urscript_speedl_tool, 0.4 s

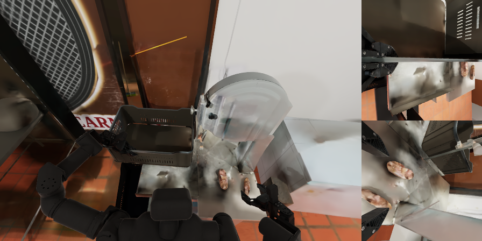R 396 932 319, -30 58 76, 94 3 35, 108. L -300 929 531, 64 76 -5, -8 0 -100, 10. Camera 1602, 0 74 67, 100 0 0

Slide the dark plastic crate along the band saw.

speedl(in_tool([0.000, 0.000, 0.000, 0.00, 0.00, 0.00]), a=5) # right
rq_move(0) # right
speedl(in_tool([0.005, 0.050, 0.003, 0.04, 0.00, -0.05]), a=5) # left
rq_move(255) # left
